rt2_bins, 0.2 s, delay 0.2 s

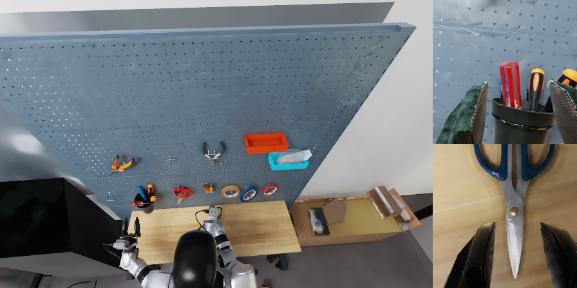R 300 -34 54, 39 -7 -92, -15 -99 1, 37. L 248 333 289, 88 0 48, -3 -100 6, 45. Camera -47 -51 1145, 66 -1 -75, -2 -100 -1

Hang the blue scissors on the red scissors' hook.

0 128 128 128 128 127 128 141 128 128 128 128 128 128 111
